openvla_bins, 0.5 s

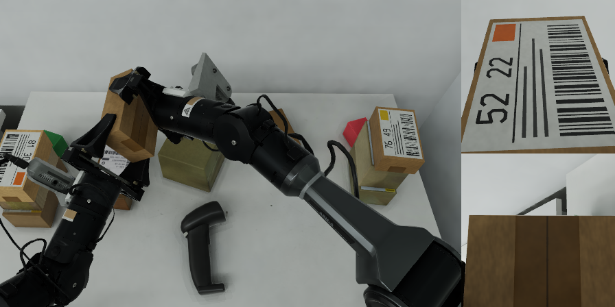R -150 -80 610, -77 -22 60, 46 47 75, 93. L -159 -25 583, 35 -88 33, -47 -47 -74, 80. Camera 779, 3 -55 -83

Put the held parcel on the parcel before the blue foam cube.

149 136 117 127 129 125 255 127 128 129 127 129 127 107
